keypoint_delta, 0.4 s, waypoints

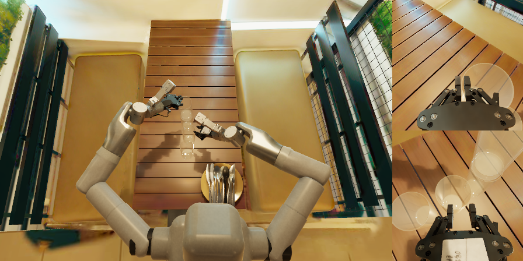R 22 1030 433, -61 68 41, 50 -8 86, 24. L -67 936 564, 64 48 60, 69 0 -73, 5. Camera 1231, 1 92 39, 100 -1 0

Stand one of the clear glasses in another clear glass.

R500500500502500504497500496 L511499511490514496498514489
